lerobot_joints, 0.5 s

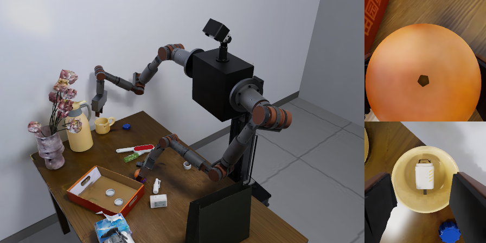R joints -83 53 123 -103 27 118 32, 587 -618 145, 14 -14 -98, -69 -72 0, 41. L joints -111 -102 150 -79 3 73 -32, 568 -37 50, 36 -34 -87, -69 -73 0, 61. Torso joints 552. Base. Head 0 50. Camera 1066 1202 1307, -44 -70 -56, -85 53 0
{"right_j1.pos": -82.6, "right_j2.pos": 53.3, "right_j3.pos": 123.2, "right_j4.pos": -103.3, "right_j5.pos": 27.0, "right_j6.pos": 118.0, "right_j7.pos": 31.7, "right_grip.pos": 57, "left_j1.pos": -111.1, "left_j2.pos": -102.4, "left_j3.pos": 149.8, "left_j4.pos": -79.1, "left_j5.pos": 2.7, "left_j6.pos": 72.6, "left_j7.pos": -32.1, "left_grip.pos": 84, "t1.pos": 552.0, "forward.pos": 0.0, "left.pos": 0.0, "turn_left.pos": 0.0, "pan.pos": 0.0, "tilt.pos": 49.9}

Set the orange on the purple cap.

{"right_j1.pos": -82.6, "right_j2.pos": 53.3, "right_j3.pos": 123.2, "right_j4.pos": -103.3, "right_j5.pos": 27.0, "right_j6.pos": 118.0, "right_j7.pos": 31.7, "right_grip.pos": 56, "left_j1.pos": -110.9, "left_j2.pos": -102.4, "left_j3.pos": 149.9, "left_j4.pos": -78.4, "left_j5.pos": 3.0, "left_j6.pos": 71.8, "left_j7.pos": -32.1, "left_grip.pos": 78, "t1.pos": 552.0, "forward.pos": 0.0, "left.pos": 0.0, "turn_left.pos": 0.0, "pan.pos": 0.0, "tilt.pos": 49.8}
